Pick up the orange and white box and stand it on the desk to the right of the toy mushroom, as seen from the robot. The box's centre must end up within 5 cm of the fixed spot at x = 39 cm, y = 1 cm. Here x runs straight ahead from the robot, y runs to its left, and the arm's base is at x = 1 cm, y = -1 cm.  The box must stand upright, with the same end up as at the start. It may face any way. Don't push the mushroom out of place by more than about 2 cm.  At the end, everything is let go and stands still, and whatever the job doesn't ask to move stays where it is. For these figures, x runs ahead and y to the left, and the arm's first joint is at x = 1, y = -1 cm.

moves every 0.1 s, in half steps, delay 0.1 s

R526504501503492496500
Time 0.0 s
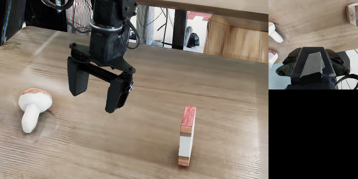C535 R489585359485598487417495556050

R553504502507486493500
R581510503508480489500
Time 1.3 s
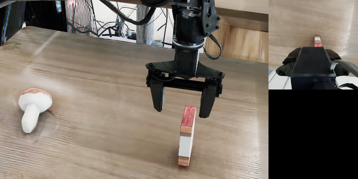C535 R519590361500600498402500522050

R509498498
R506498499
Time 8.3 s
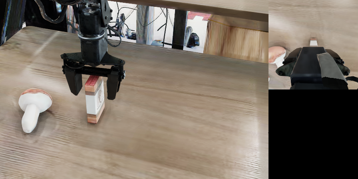C535 R486598385501600497403502522050

R498402498
R498438500
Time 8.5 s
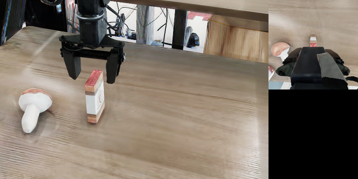C535 R487587384501600497403502523050

R499474504
R500494500
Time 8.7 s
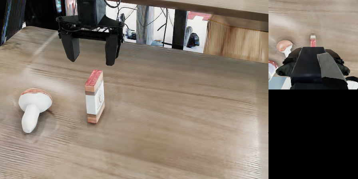C535 R487584385502600499403502523050

hold
hold
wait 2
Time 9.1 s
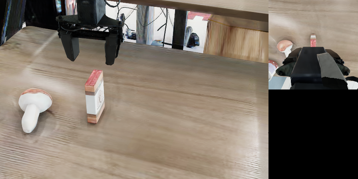C535 R486584385502600499403502523050

hold
hold
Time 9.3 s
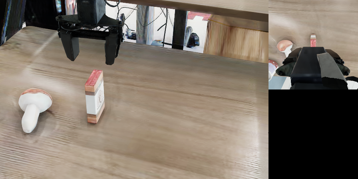C535 R486584385502600499403502523050

hold
hold
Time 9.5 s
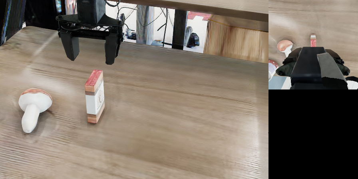C535 R486584385502600499403502523050

hold
hold
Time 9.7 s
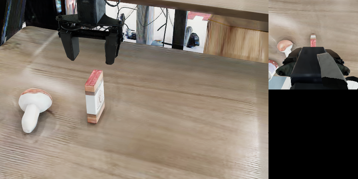C535 R487584385502600499403502523050

hold
hold
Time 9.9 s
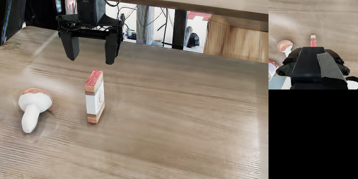C535 R487584385502600499403502523050

done
